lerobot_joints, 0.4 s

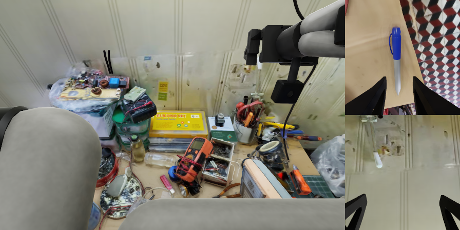R joints 43 107 108 -140 -6 -33 -70, 448 -156 491, 79 -1 -62, 2 100 1, 89. L joints -15 99 -98 -119 -40 27 -6, 43 363 43, 2 9 -100, -95 31 1, 33. Torso joints 560. Base. Camera 64 62 681, 70 1 -72, 0 -100 -1
{"right_j1.pos": 42.8, "right_j2.pos": 107.4, "right_j3.pos": 108.3, "right_j4.pos": -140.3, "right_j5.pos": -5.9, "right_j6.pos": -33.1, "right_j7.pos": -69.6, "right_grip.pos": 99, "left_j1.pos": -14.9, "left_j2.pos": 98.9, "left_j3.pos": -98.0, "left_j4.pos": -119.0, "left_j5.pos": -39.9, "left_j6.pos": 27.3, "left_j7.pos": -5.5, "left_grip.pos": 37, "t1.pos": 560.0, "forward.pos": 0.0, "left.pos": 0.0, "turn_left.pos": 0.0}

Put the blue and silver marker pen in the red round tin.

{"right_j1.pos": 42.8, "right_j2.pos": 107.4, "right_j3.pos": 108.3, "right_j4.pos": -140.3, "right_j5.pos": -5.9, "right_j6.pos": -33.1, "right_j7.pos": -69.6, "right_grip.pos": 99, "left_j1.pos": -14.5, "left_j2.pos": 97.8, "left_j3.pos": -97.4, "left_j4.pos": -118.0, "left_j5.pos": -39.4, "left_j6.pos": 27.7, "left_j7.pos": -5.0, "left_grip.pos": 37, "t1.pos": 560.0, "forward.pos": 0.0, "left.pos": 0.0, "turn_left.pos": 0.0}
